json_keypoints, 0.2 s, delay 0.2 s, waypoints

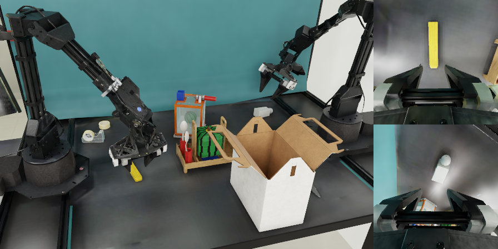R 264 -326 94, 1 43 -90, -89 -41 -21, 53. L -33 228 55, 36 8 -93, 24 -97 1, 45. Camera -811 277 627, 84 -21 -49, -24 -97 0
{"right": {"points": [263.0, -377.7, 202.4, 296.2, -310.7, 101.8, 231.8, -340.6, 86.8]}, "left": {"points": [-75.9, 218.4, 166.6, -25.1, 196.7, 55.3, -40.5, 259.5, 54.9]}}

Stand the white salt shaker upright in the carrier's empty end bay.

{"right": {"points": [264.4, -386.9, 184.4, 294.1, -321.6, 81.3, 225.0, -346.5, 72.2]}, "left": {"points": [-75.1, 217.6, 166.9, -24.8, 195.5, 55.3, -40.9, 259.0, 54.7]}}
